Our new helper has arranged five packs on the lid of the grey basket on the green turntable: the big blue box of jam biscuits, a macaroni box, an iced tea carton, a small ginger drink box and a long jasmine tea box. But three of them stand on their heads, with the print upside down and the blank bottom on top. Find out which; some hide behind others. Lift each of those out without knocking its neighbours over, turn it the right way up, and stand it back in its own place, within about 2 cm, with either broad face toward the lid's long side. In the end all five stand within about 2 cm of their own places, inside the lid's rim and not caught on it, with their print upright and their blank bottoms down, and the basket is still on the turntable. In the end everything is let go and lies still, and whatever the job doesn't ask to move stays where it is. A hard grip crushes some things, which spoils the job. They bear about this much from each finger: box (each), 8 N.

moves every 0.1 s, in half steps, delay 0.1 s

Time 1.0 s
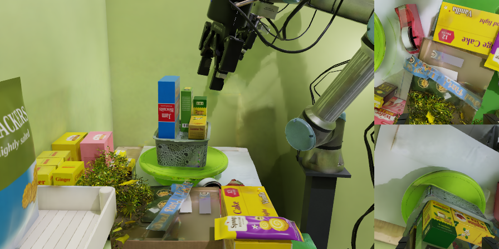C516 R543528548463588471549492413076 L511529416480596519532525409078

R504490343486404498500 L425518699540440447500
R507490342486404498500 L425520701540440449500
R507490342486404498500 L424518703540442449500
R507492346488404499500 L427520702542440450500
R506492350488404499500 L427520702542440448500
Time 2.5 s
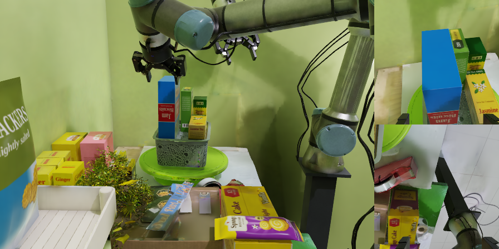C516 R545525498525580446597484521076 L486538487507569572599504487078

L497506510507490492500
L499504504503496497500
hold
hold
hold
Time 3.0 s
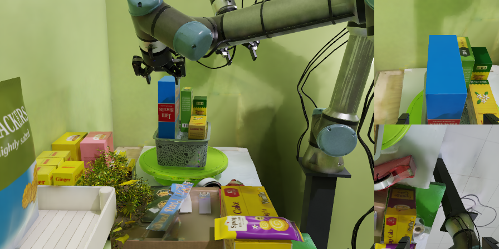C516 R545525497526581447596484523076 L486539488507567574600501491078

hold
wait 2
L498486485500500500491
L498474472500500500491
L497456453500500500491
L495438440
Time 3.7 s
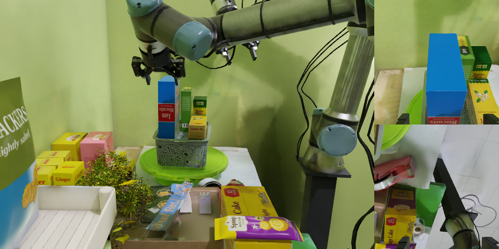C516 R545525497526581447596484522076 L485538486507567574600500491071

L499468475
L503500511
L508534550
L511556576
L512570587
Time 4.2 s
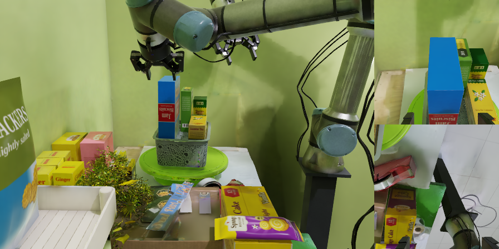C516 R545525497526581447596484522076 L486536486507567574600501491069

L512572589
L511564578
L509556569
L508548559
L506542550
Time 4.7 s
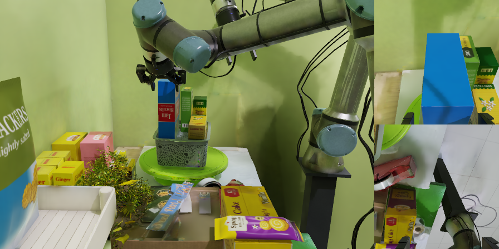C516 R545525497526581447596484522076 L487546497507567574600501491069

L504530535
L503520524
L502510513
L502504507
L501502504
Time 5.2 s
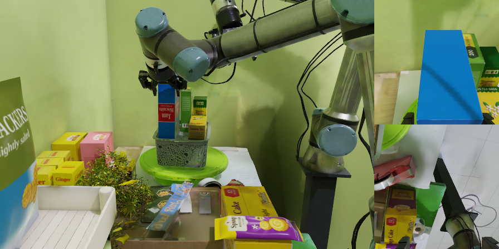C516 R545525497526581447596484522076 L487549502507567574600501491069

hold
hold
L500500500500500500482
L500500500500500500482
L500500500500500500482
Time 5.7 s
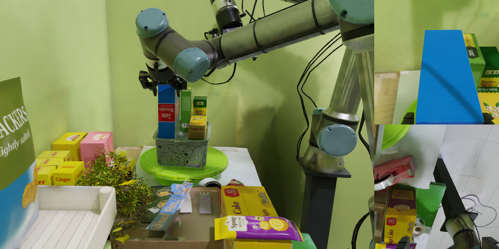C516 R545525497526581447596484522076 L488550502507567574600500491069

hold
L500500500500500500494
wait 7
R494490498498492499500 L500498494504500499500
R490482497496484501500 L498498485511500499500
R474470503494468500500 L498498479515500498500
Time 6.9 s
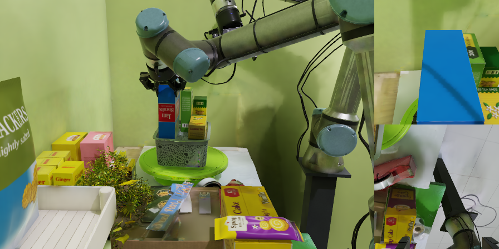C516 R545525497526580447596484524076 L488550502507566575600500491051

R460462509492456500500 L496498472520500497500
R429466529489440501500 L496498463526500497500
R402472549489428501500 L496498457532500497500
R374492574487420500500 L496500449537500496500
R354512593487414502500 L495502444540500497500
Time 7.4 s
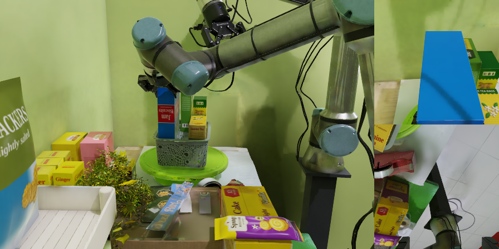C516 R535520501540578452586486550076 L487549497508556582600500491051

R344536607485414500500 L495504440543500496500
R339556616485416500500 L495508440543500496500
R344576621485420500500 L495508444538500497500
R349592625487422500500 L498508451534500497500
R362610622487422500500 L500508465523500498500
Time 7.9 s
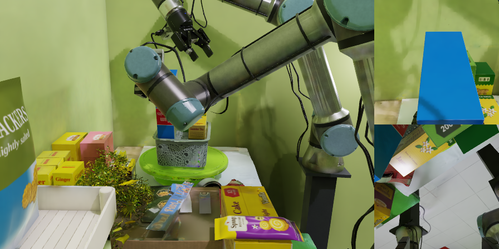C516 R512526517557576468556492582076 L486550489508537592600500491051

R371624621487424500500 L500506477515500498500
R393630609487428500500 L500504487509500498500
R412630595487432500500 L500502494
R436614575490444499500 L499500496
R456600558492454500500
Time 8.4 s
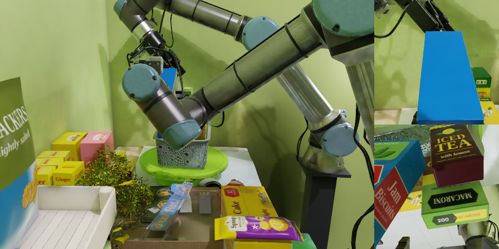C516 R496544534565575487522498597076 L486551486509531595600500491051

R472570538496468501500
R485546523498480499500
R492528512498488499500
R496514505
R499508504
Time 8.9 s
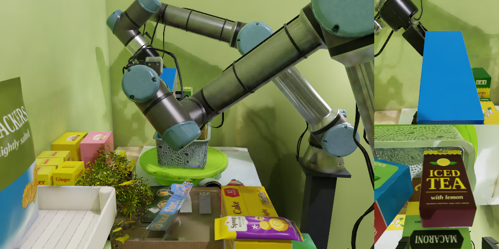C516 R492552539566575494509500600076 L486551486509531595600500491051

R499506502
R500504500
hold
hold
hold
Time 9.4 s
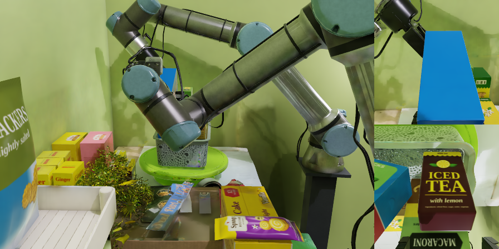C516 R492553539567574495508500600076 L486551486509531595600500491051

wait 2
R496512501
R493524502500498500500
R486550504
R482572503
R482578505
R482578503
R485568502
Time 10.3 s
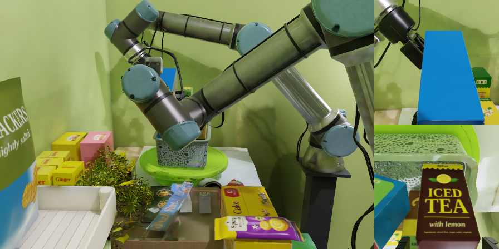C516 R490562539567574495507500600076 L486551486509531595600500491051

R487558502
R491542502
R496528501
R498516501500500500482
R498508499500500500482
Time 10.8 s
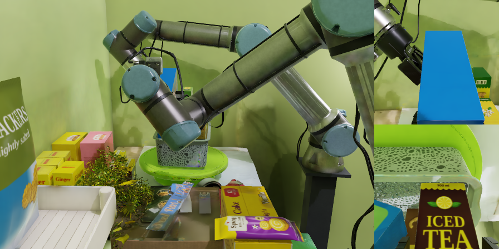C516 R489569539567574495507500600076 L486551486509531595600500491051

R500504500500500500482
hold
R500502500500498500490
hold
hold
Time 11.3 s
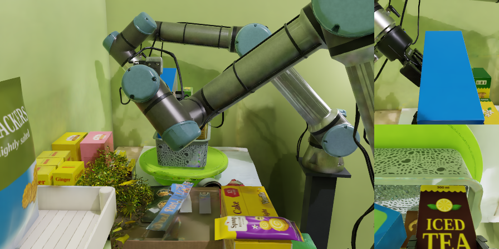C516 R488569539567574495507500600059 L486551486509531595600500491051

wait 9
R500480500
R500462500
R500432500501502504500
R500408500500502508500
R506372500502502521500 L502500509493500502500
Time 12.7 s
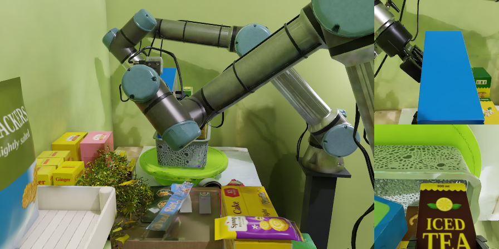C516 R488564539566575496506500600059 L486551486509531595600500491051

R510342501503500534500 L503496520485500502500
R521314500504500551500 L504494537472500502500
R532296499504500566500 L506490552462500503500
R543292496502498571500 L507492562453500505500
R554294493499496575500 L509494569448500506500
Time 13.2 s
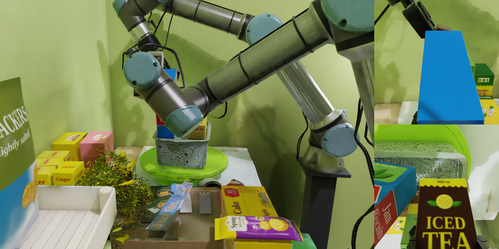C516 R491539539548588497507500600058 L486550491508542590600500491051

R575318472478486560500 L509496563453500505500
R591340453459474548500 L509498555457500504500
R609370427442462533500 L508500544463500504500
R621390408433452524500 L506502537468500503500
R632410389427448516500 L505502526479500502500
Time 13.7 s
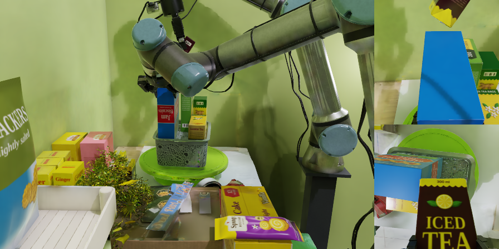C516 R503515533524596484493518598058 L487550499507561579600500491051

R639422374424446511500 L503502518485500502500
R644438365421446506500 L503500511491500502530
R646448357420446502500 L502500507496500501530
R640464355420444495500 L501488490498500499530
R636476356421444492500 L499476475500500500530
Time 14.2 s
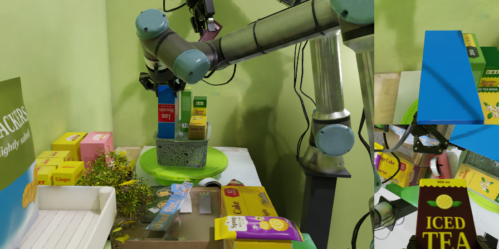C516 R524505514530584455467553578058 L487550501506566574600500491063

R621496364421444485500 L497452447500500500518
R608512371423444480500 L493430423
R582534389424446476500 L506420408505504520500
R560554403425446470500 L520416402507506540500
R527572429432448468500 L546424405511510562507
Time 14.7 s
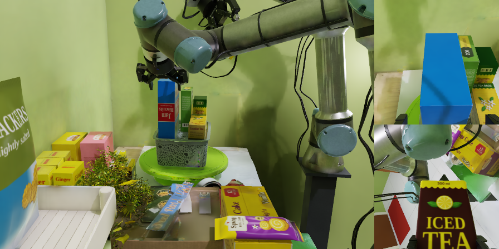C516 R540507495553558439456581538058 L487541492504566575599504490081

R504586449437452467500 L568436409513512577507
R486584471448460470500 L592446414515514586507
R475578484458466473500 L609454419517514592507
R479556494472478481500 L626460424516516594500
R484536497482486489500 L636464427518516597500
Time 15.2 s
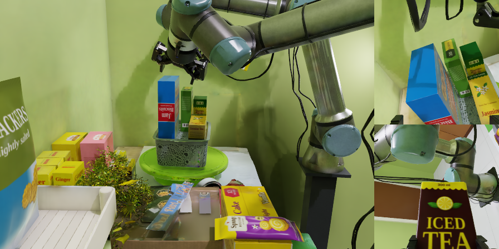C516 R539519489574531440465593504058 L499532479483558580588545486088

R490520499492492493500 L645466430518516597500
R496510501495496496500 L651470433518516597500
R498504499 L651472438518516597500
L651476440518514597500
L644478448518514597500
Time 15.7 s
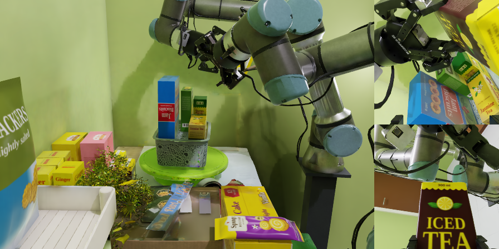C516 R538521489577526441467594499058 L521527470466537587554583485088

L637480452518514597500
L622482461518516597500
L610484467518516597500
L586488477518516595500
L568490487517514590500
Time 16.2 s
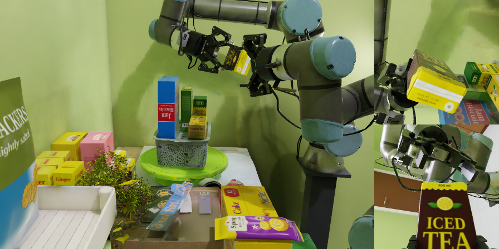C516 R538521489577526441467595499058 L540524464462510592505599491088

L545494494515512577500
L528496498512510566500
L516498501507506546500
L509500498506504529500
L504502499504502516500
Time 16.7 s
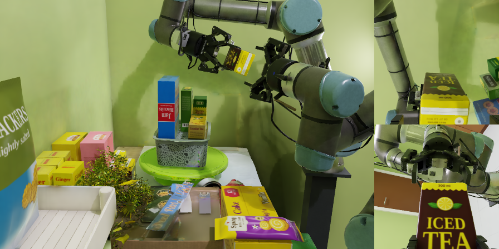C516 R538521489577526441468595499058 L545523464466491594470595499088

L502502499502502509500
hold
hold
hold
hold
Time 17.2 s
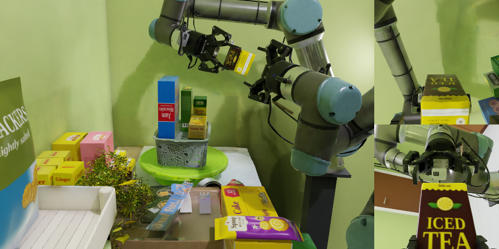C516 R538521489577526441467594499058 L545523464468489594466594500088

hold
hold
L495498511500502500500
L489498522498504499500
L481496544
L476494562
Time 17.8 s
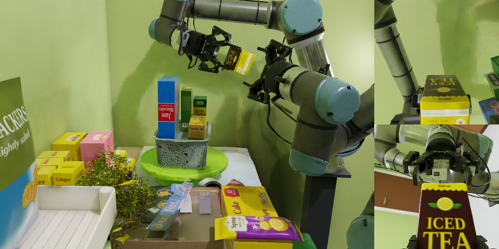C516 R538521489577526441467594499058 L545523465469489594466594500088

L474494569
L475492572
L477494564
L481494557
L486496540500500500471
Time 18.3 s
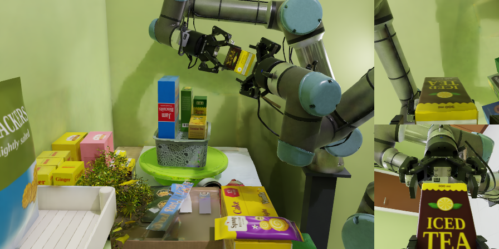C516 R538521489577526441467594499058 L541522475469490595466594499088

L492498527500500500471
L496498515500500500471
L498500508
L499498504500500500483
hold
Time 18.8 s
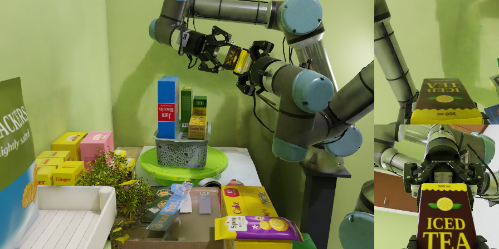C516 R538521489577526441467595499059 L540521478469490595466594499060

hold
hold
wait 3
R500500500500500500529
R500500500500500500529
R500500500500500500529
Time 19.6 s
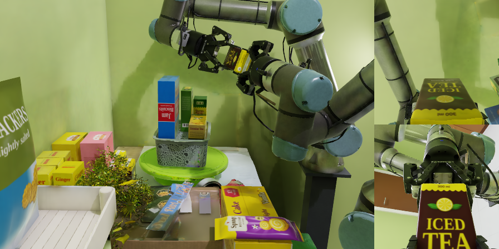C516 R538521489577526441467595499059 L540521478470490595466594499059

R500500500500500500529
R500500500500500500520
R500500500500500500506
hold
hold
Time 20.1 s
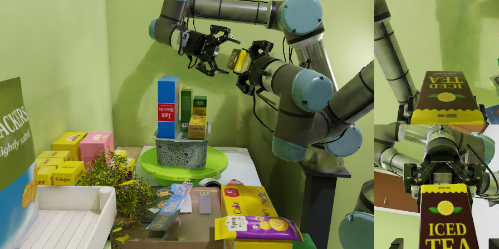C516 R538521489577526441467595499087 L540521478469490595466594499059

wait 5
R482494513
R462488529
R428478554505498504500
R401470575509494505500
R402482565527484516500 L497502495494500498500
R410498551543472525500 L495502490488500497500
